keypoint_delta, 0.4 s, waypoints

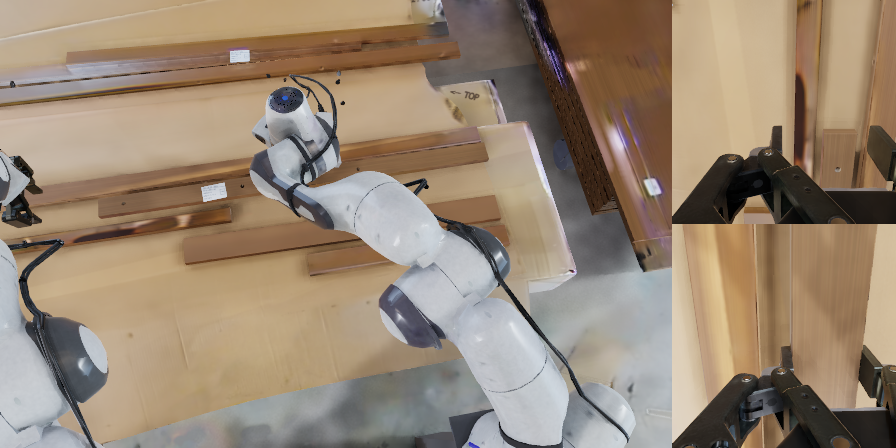R -99 1205 579, -1 100 0, 17 0 -99, 49. L -634 1042 438, 0 100 0, -16 0 99, 64. Camera 1260, 0 93 36, 100 0 0

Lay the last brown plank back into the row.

R501503501509501461496500540 L500500500499500504501500496
